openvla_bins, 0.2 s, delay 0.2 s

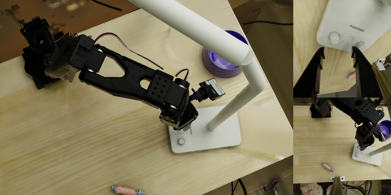R 60 39 812, 8 23 97, 54 81 -23, 26. Camera 850, 0 -19 -98

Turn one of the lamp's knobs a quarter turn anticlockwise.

128 129 132 128 128 128 56
